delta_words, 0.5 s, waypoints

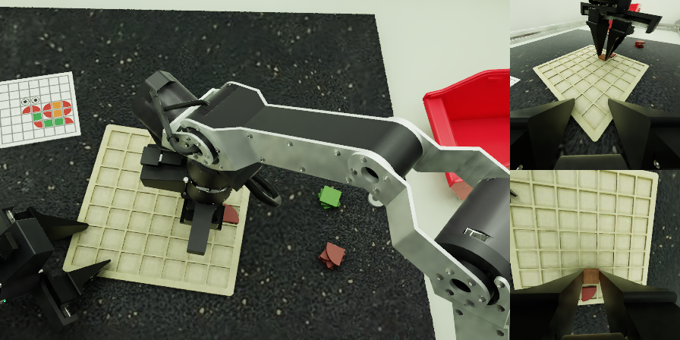R -1 672 281, -6 99 10, 14 -9 99, 24. L -140 677 220, 64 58 50, 59 4 -81, 54. Camera 691, 9 89 44, 100 -10 0

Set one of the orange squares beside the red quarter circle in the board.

R right 4 near 6 tipaway 0 close 11 L left 13 down 22 near 15 tipnear 5 ccw 2 tipleft 4 close 1
